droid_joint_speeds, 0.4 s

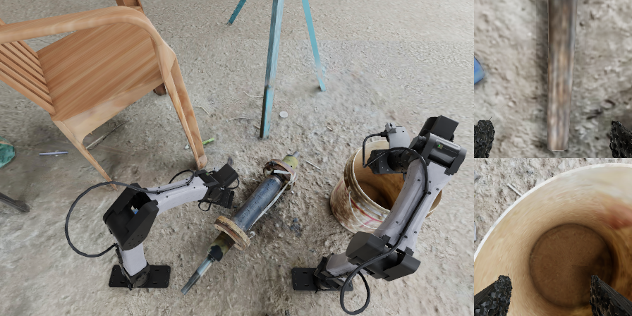R joints -33 88 109 -87 -15 -33, 288 -442 304, 47 1 -88, 5 -100 2, 56. L joints -46 107 69 -41 -8 -33, 278 59 25, 23 -4 -97, -22 -98 -1, 82. Camera -101 -20 954, 52 1 -85, 1 -100 0

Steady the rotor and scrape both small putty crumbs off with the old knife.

[1.32, -0.09, -0.14, 0.08, 0.63, 1.11, 0.41, -0.37, -0.80, 0.01, -0.49, 0.01, -0.52, 0.00]
